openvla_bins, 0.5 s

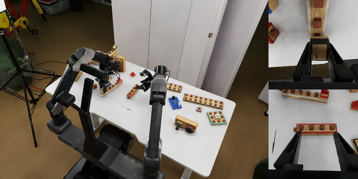R 35 -32 1380, -70 7 71, 54 -59 60, 60. L -213 5 1427, -12 80 59, 73 47 -49, 31. Camera 1042, 0 -72 -69

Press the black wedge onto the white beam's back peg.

118 127 138 130 120 131 163 128 128 128 129 128 128 0
